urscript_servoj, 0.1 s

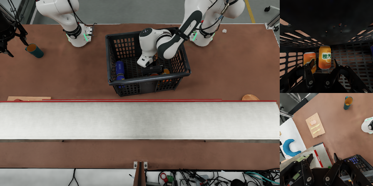R joints 11 -33 -9 -125 -9 106 117, 441 -546 485, 24 -6 -97, -89 38 -24, 81. L joints -34 21 -20 -119 39 133 -82, 395 101 111, 28 19 -94, 3 -98 -18, 77. Camera 830 11 1019, -32 -1 -95, 0 100 -1
servoj([0.1966, -0.5757, -0.1612, -2.1745, -0.1543, 1.8557, 2.0440]) # right
rq_move(23) # right
servoj([-0.5984, 0.3692, -0.3577, -2.0855, 0.6789, 2.3177, -1.4381]) # left
rq_move(33) # left

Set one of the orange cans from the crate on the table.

rq_move(24) # right
servoj([-0.5974, 0.3649, -0.3576, -2.0940, 0.6797, 2.3225, -1.4400]) # left
rq_move(34) # left
